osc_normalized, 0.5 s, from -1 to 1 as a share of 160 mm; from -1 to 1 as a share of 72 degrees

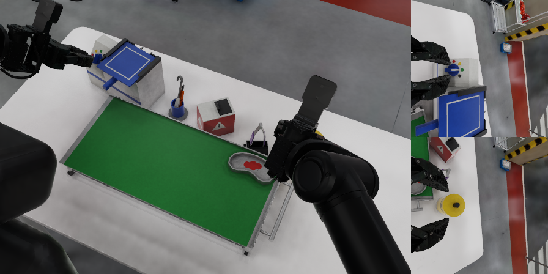R 552 -301 230, 69 -6 -72, -9 -100 -1, 59. L 613 334 133, 70 -13 -71, -18 -98 0, 22. Camera -14 -316 1007, 50 23 -83, 42 -91 0

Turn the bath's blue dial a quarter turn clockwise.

[0.000, 0.000, 0.000, 0.000, 0.000, 0.000, -0.26, -0.345, 0.066, 0.461, 0.003, 0.000, 0.002, -0.27]
